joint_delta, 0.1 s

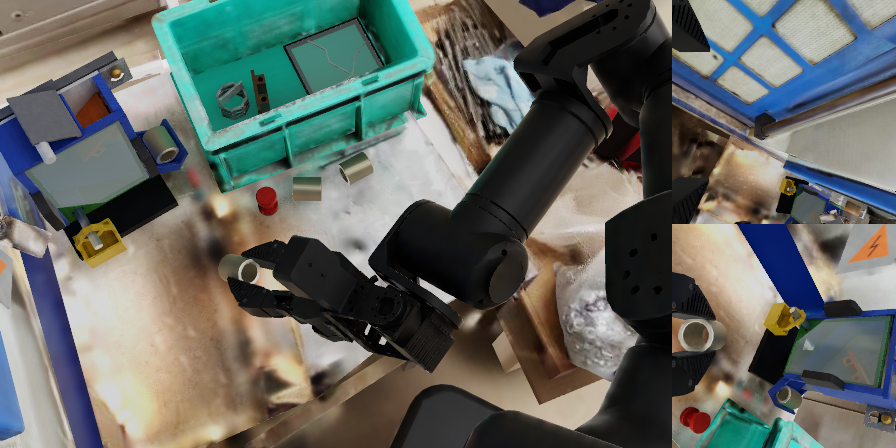R joints -42 -68 82 -144 -80 1 -75, 400 -177 125, 79 1 -61, 2 -100 2, 29. L joints 136 39 -171 -117 -164 69 47, 265 227 540, 56 -11 -82, -18 -98 1, 108. Camera 178 19 1032, 16 -31 -94, -88 -47 0

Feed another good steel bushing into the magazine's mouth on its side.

R531544514552621448482471
